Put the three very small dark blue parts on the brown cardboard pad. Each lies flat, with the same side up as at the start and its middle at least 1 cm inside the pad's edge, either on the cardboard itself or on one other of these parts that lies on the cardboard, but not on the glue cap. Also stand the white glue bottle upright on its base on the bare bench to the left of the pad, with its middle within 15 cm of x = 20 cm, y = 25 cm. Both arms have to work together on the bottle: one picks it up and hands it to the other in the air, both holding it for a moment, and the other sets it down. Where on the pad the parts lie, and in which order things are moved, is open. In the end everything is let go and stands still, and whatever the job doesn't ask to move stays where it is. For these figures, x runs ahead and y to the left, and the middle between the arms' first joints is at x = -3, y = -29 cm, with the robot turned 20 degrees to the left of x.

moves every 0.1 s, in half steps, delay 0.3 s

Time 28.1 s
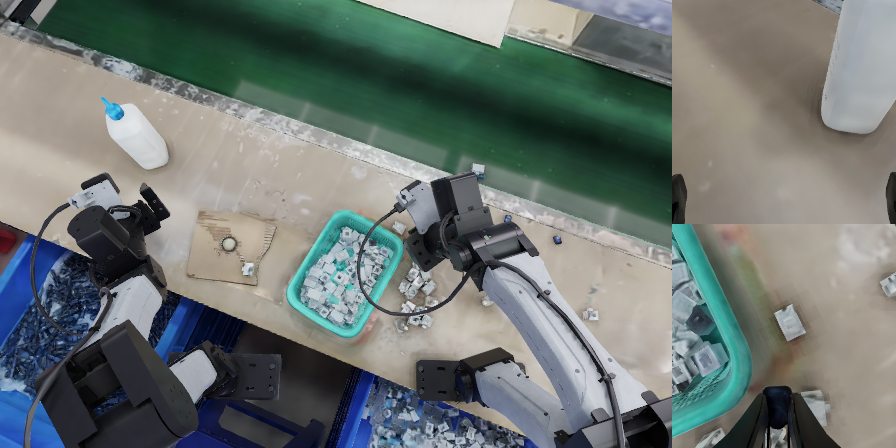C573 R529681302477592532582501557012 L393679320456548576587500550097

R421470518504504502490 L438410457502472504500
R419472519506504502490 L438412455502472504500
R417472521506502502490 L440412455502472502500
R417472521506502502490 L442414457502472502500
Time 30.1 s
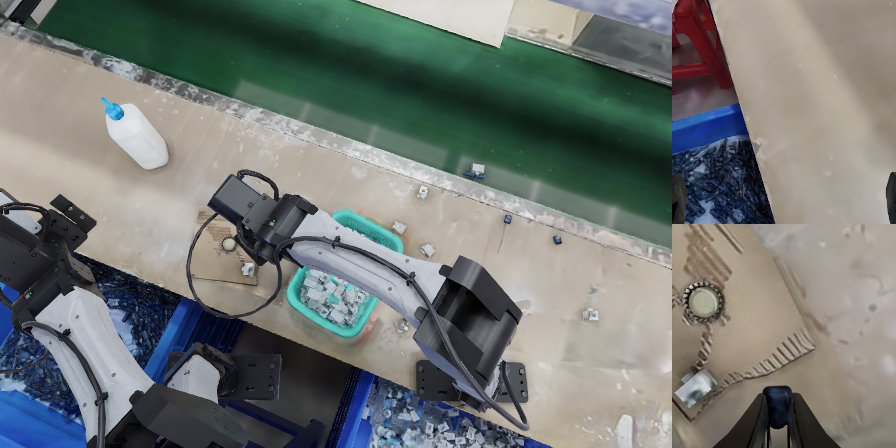C573 R459683304473592528572500569012 L374659301439559553566501575097

R493540511
R498546506
R502550504
R502540502
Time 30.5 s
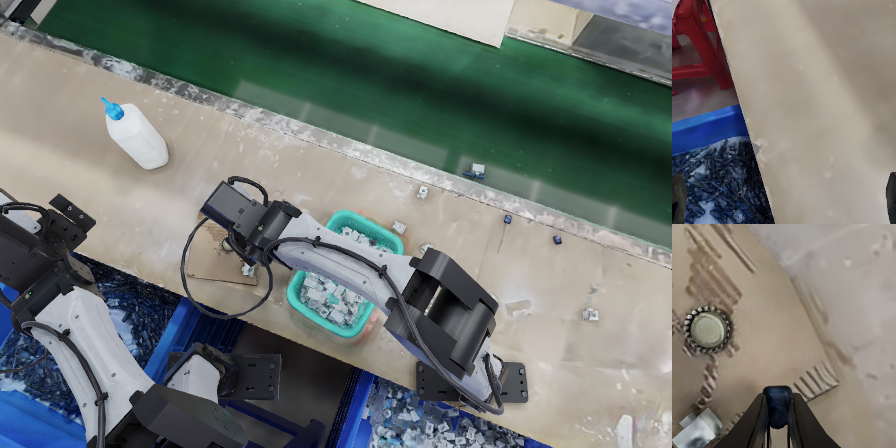C573 R455688306470591530572501570012 L373658301438558553565501576097

R502532504
R504528504
R504528504
R504532504
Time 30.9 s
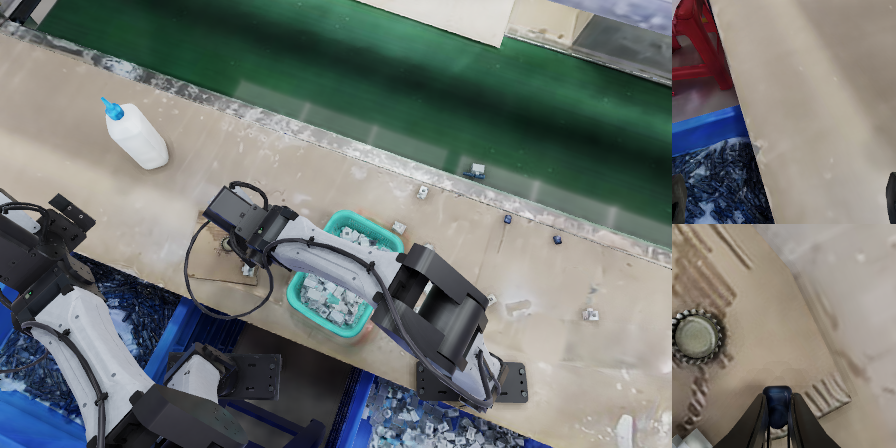C573 R455694306471591529572501570012 L373658301438558553565501576097

R504532504
R504528504
R506520504
R504514504
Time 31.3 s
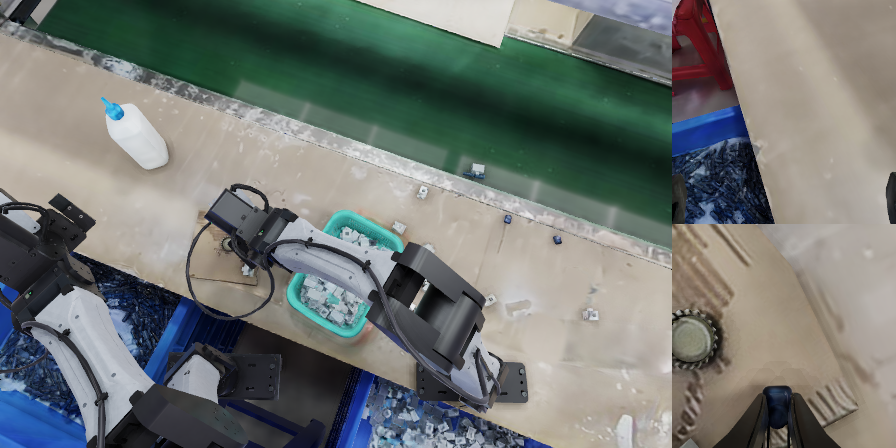C573 R454696306471591529572501570012 L373658301438558553565501576097

R504512504
R504512504
R504512504
R504512504
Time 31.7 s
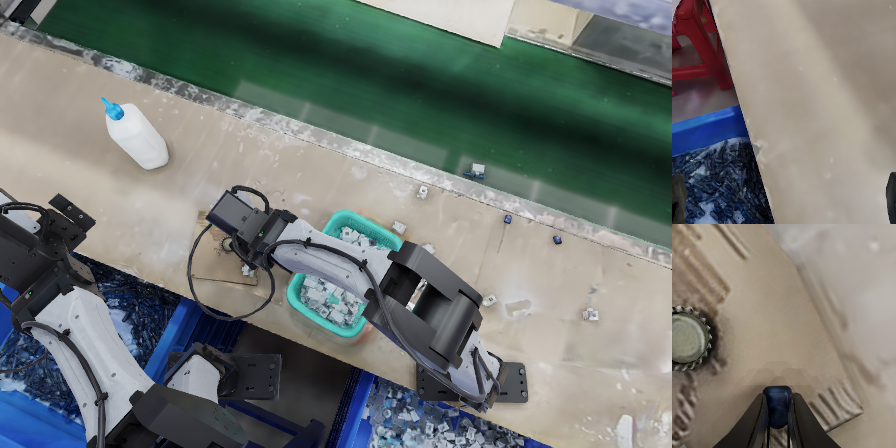C573 R454697306471591529572500570012 L373658301438558553565501576097

R504508502
hold
hold
hold
hold
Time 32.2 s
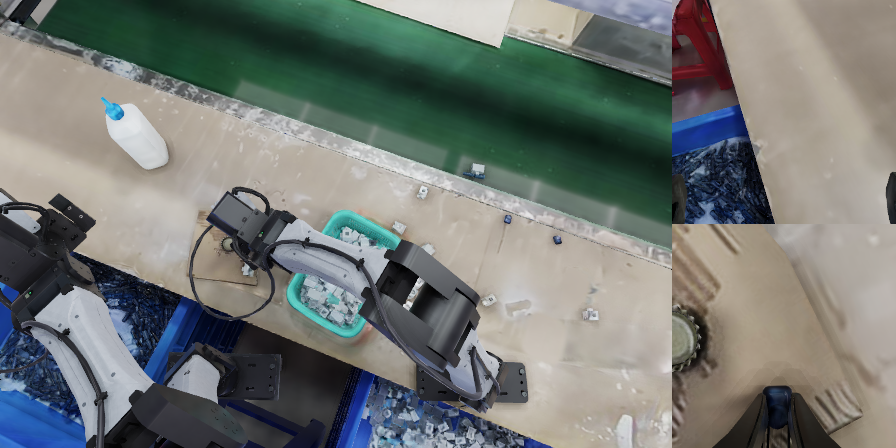C573 R455699306473592530572499569013 L373658301438558553565501576097

R498498500500500502514
R500498500500500502513
R500498500498500500510
hold
R500476500
R500458500
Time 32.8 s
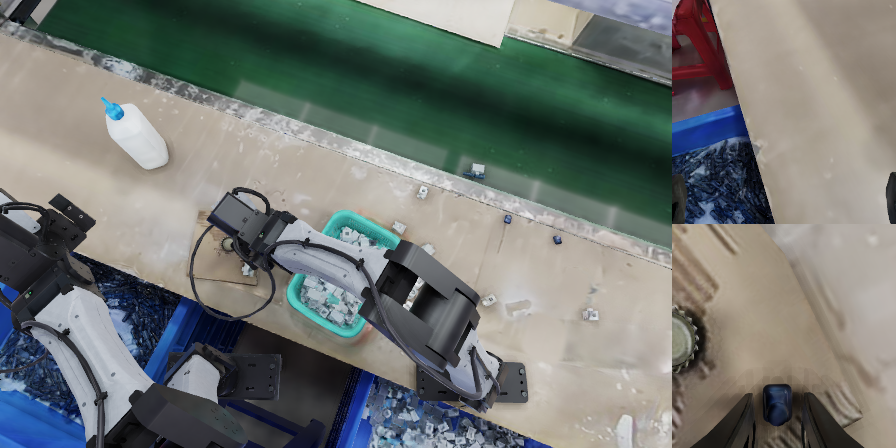C573 R455699306473591530572499569025 L373658301438558553565501576097

R498426502502500504506
R495396506505502508506
R497370510507504513506
R499352516511506517500
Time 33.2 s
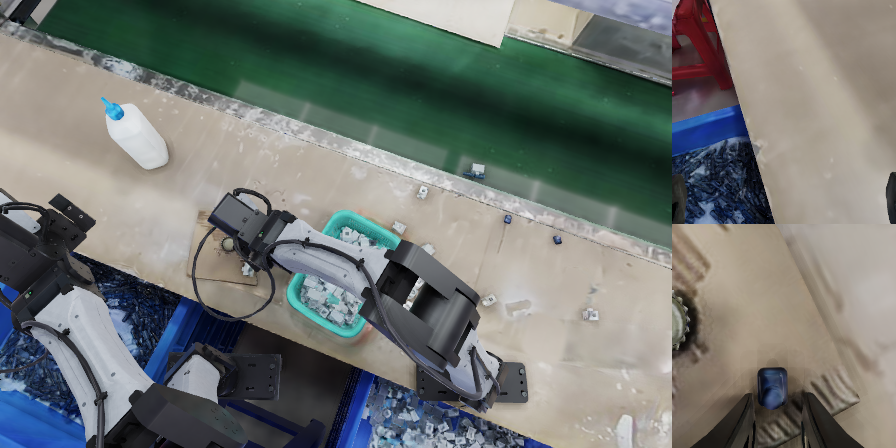C573 R458700305478594527572497569027 L373658301438558553565501576097

R517358517511510517505
R536374517511514515500
R556400520509520513500
R574418520509524511500
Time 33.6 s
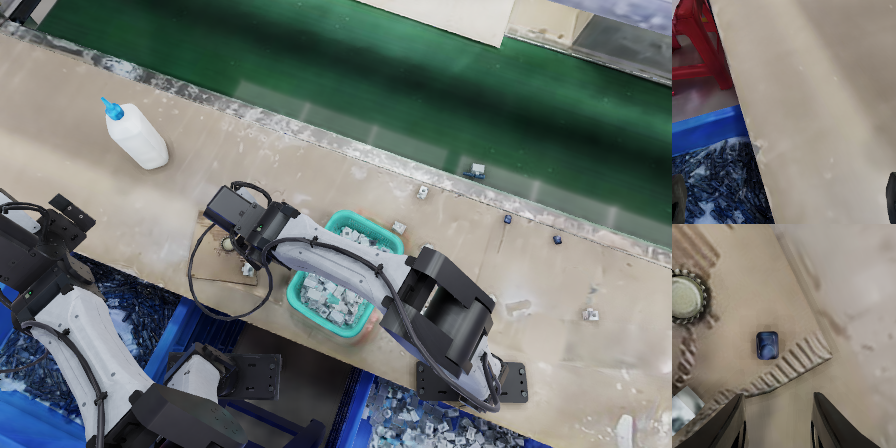C573 R461687303478594527573498568035 L373658301438558553565501576097

R591448515504526506500
R597468510504526504500
R597478510504526502500
R595480510504526504500
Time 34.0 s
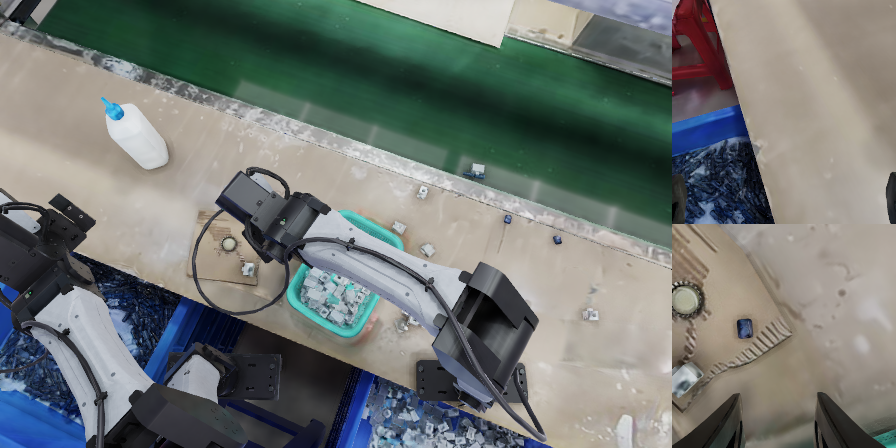C573 R470676305477592531579499561036 L373658301438558553565501576097

R591478513506526505500
R591476513506528505500
R591478511506526505500
R591482511506526505500
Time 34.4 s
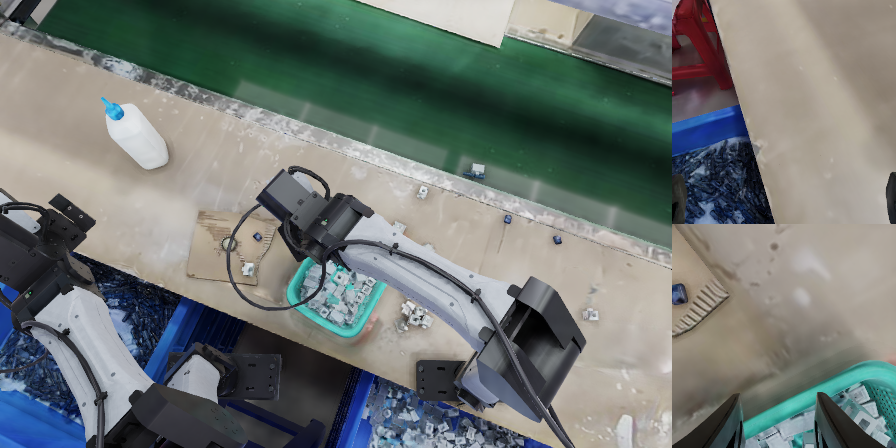C573 R486677305483593533587498550036 L373658301438558553565501576097

R591484511508526505500
R589486511508526505500
R591488511506524504500
R591488511506524504500
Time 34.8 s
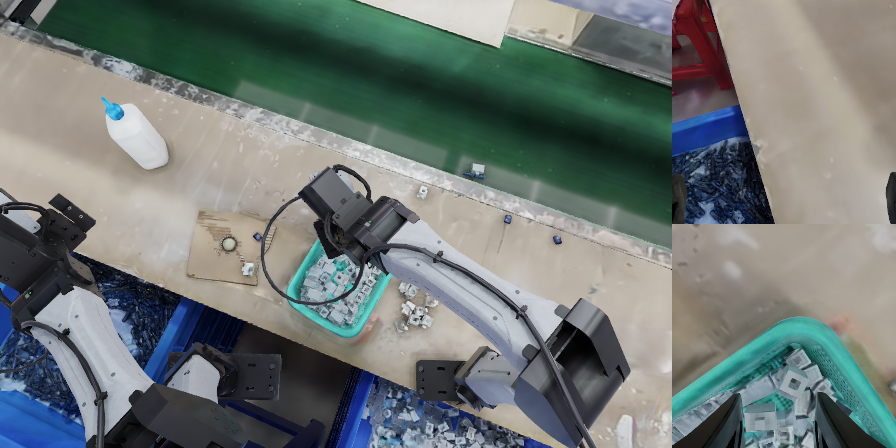C573 R501677306487593535593499537036 L373658301438558553565501576097

R589490509506524504500
R587492507506522504500
R587494507506520504500
R587496505506520502500
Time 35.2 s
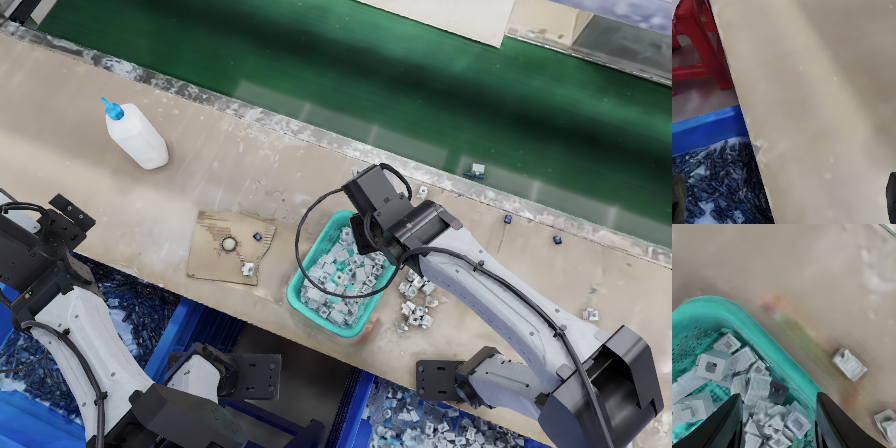C573 R516678307492593537597499523036 L373658301438558553565501576097

R585496503506518502500
R585496503506516502500
R585498503506516504500
R583498503504514504500
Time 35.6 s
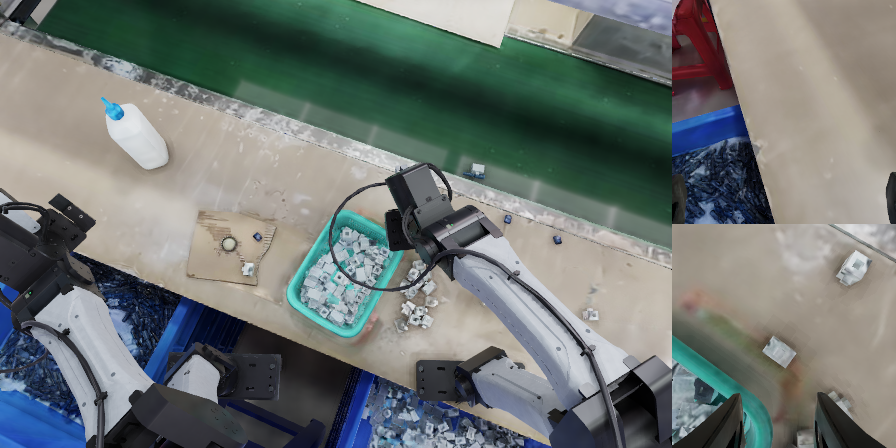C573 R532679308499592539600498508036 L373658301438558553565501576097

R580500501504514504500
R578502502504512504500
R578502502504512502500
R578502502504512502500
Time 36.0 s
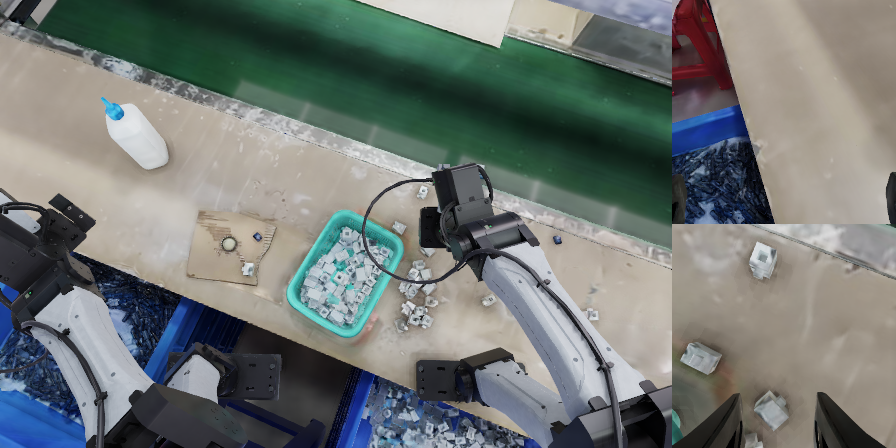C573 R547681308504592539600498494036 L373658301438558553565501576097

R576502502506512502500
R578506502504514502500
R578508502504514502500
R572510502502512502500
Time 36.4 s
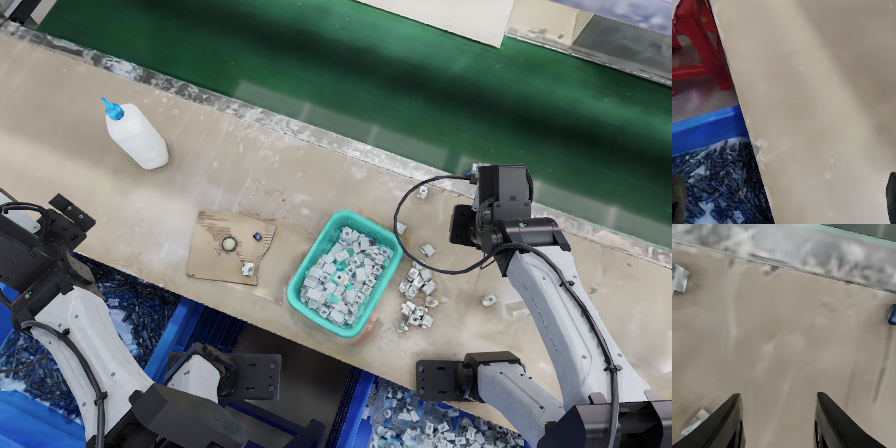C573 R562682309509592539598498481036 L373658301438558553565501576097

R548512498
R534516501500502502500
R531516508502500502500
R531518506500502502500
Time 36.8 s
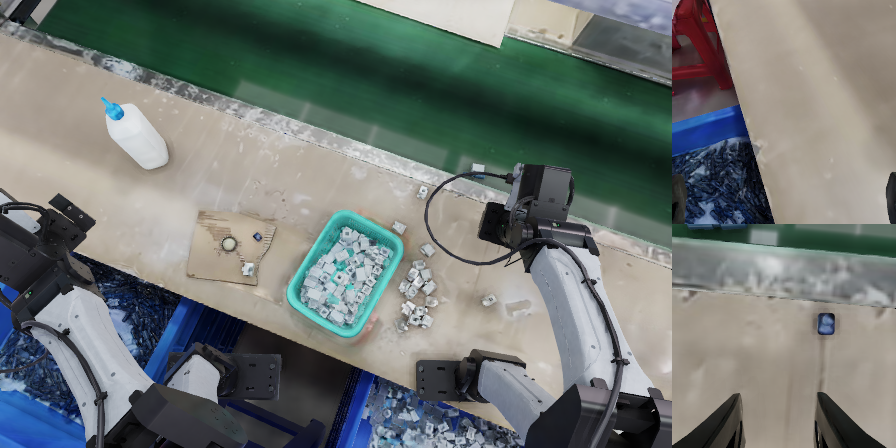C573 R575684309514591538595498470036 L373658301438558553565501576097

R526516502500502502500
R518512503
R512512503
R508514503
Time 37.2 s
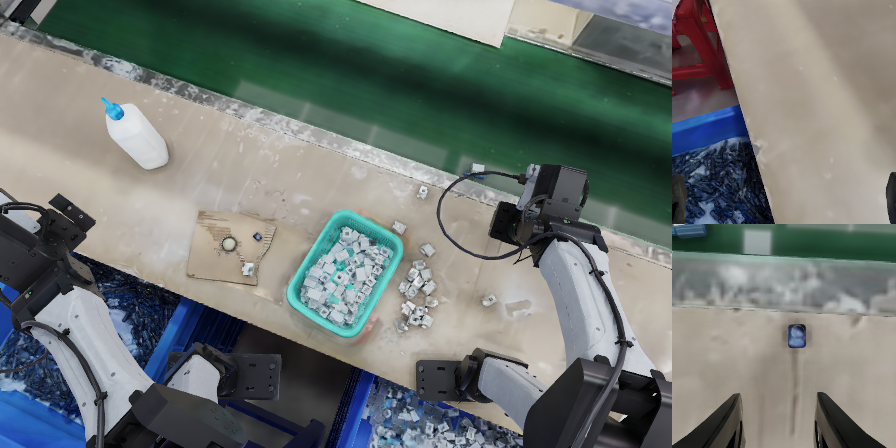C573 R580687310515591538594498467036 L373658301438558553565501576097

R506514504
R506514505500498504500
R506514505
R504510504
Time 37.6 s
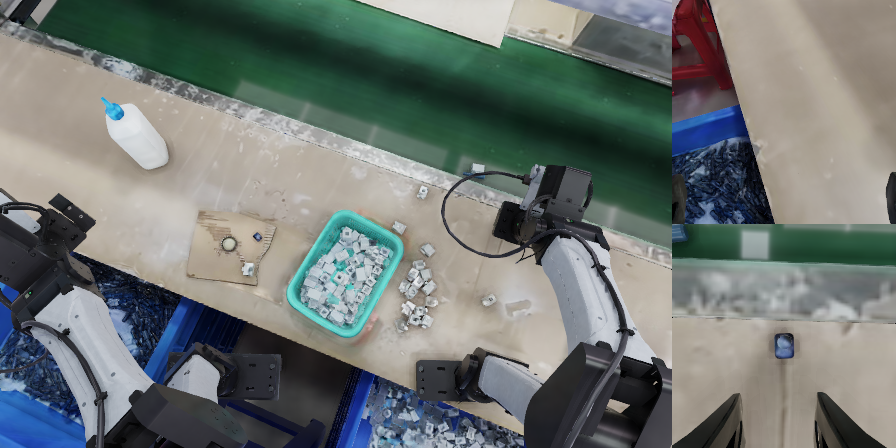C573 R582689311516591538594498466036 L373658301438558553565501576097

R502504502
hold
hold
hold
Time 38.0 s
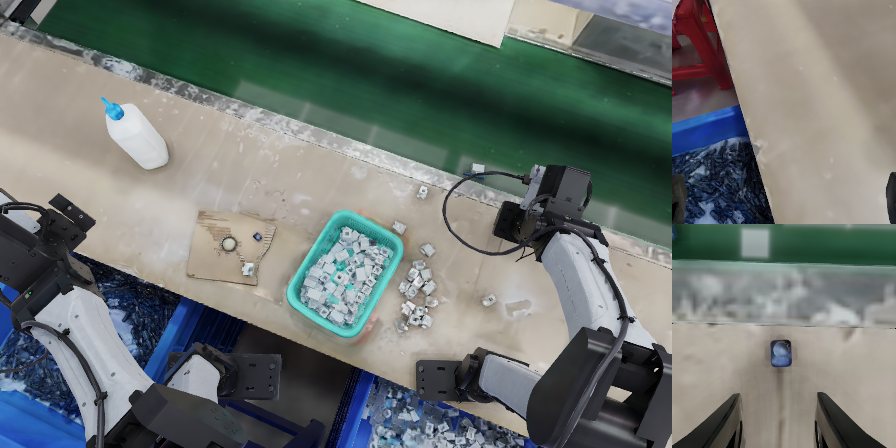C573 R583691312515592537594498466036 L373658301438558553565501576097

R502510506
R505522512
R505530514500496500500
R505530510
R503524508
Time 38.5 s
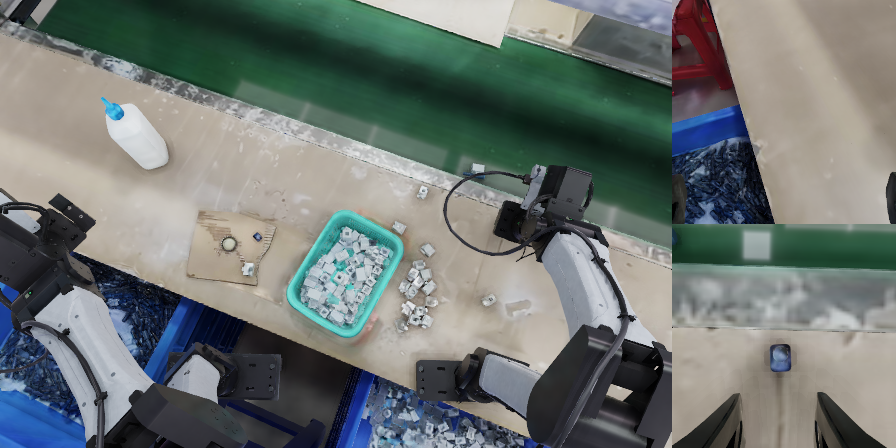C573 R584692313515591539594499466036 L373658301438558553565501576097

R502520506
R502514504500496502500
R502514504
R502512506
